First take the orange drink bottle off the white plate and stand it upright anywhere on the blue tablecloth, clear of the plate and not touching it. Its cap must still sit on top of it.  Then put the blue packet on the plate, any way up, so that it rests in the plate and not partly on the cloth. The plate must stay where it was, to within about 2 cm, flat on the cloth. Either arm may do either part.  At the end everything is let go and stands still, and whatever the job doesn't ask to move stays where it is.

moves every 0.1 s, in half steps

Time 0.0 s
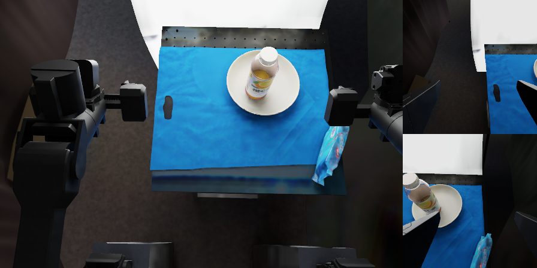C572 R580647319503561580600498498087 L449641319500563578600504497087

L510506501501502499500
L523510502504506498500
L528512502504508498500
L528512502504508498500
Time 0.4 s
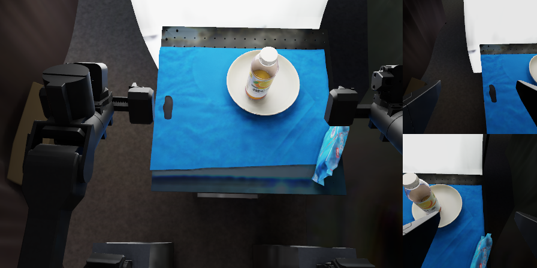C572 R580647319503561580600498498087 L453644319503562579600503494086

L528512502504508498500
L528514502506508500500
L527514503507508498500
L526512502506506497500
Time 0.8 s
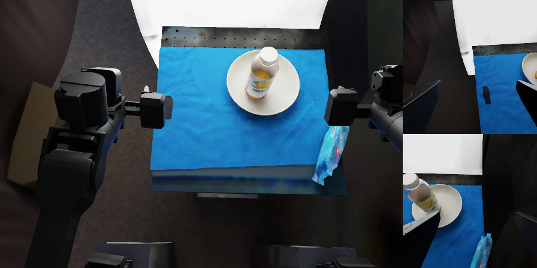C572 R580647319503561580600498498087 L458647320507559580599503489086

L527510500506506497500
L530512500504508498500
L526512502504508498500
L526512502504508498500
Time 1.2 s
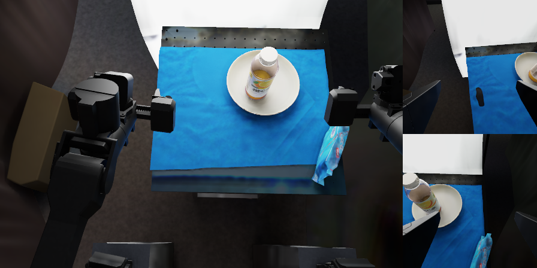C572 R580647319503561579600498498087 L463650320512556582599502484086

L526512502506506500500
L528512502506506500500
L528512502506508497500
L528512502506508497500
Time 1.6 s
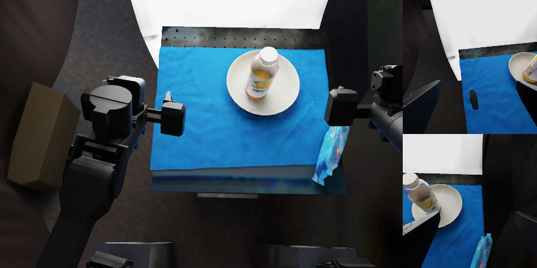C572 R580647319503561579600498498087 L468652321516553583598502480086

L528512502504508498500
L530514500504508498500
L521510501504506498500
L520510502504506498500
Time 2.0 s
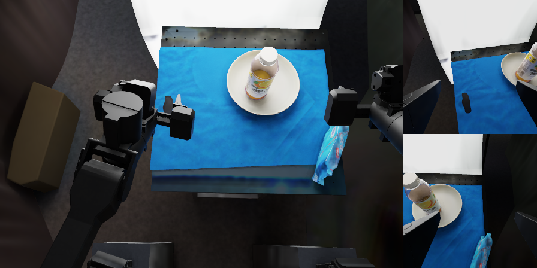C572 R580647319503561579600498498087 L473655321521550584597501475086

L524510503504506498500
L528514502504508498500
L528514502504508498500
L528514502504506498500
